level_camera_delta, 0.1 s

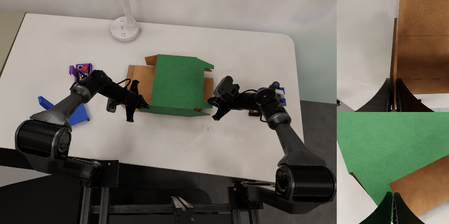R 166 733 311, -59 74 32, 57 10 82, 0. L -92 778 307, 57 82 -2, 9 -4 100, 3. Camera 878, 0 94 34, 100 0 0

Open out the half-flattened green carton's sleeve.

R496499499499498501500 L495507497492499503497
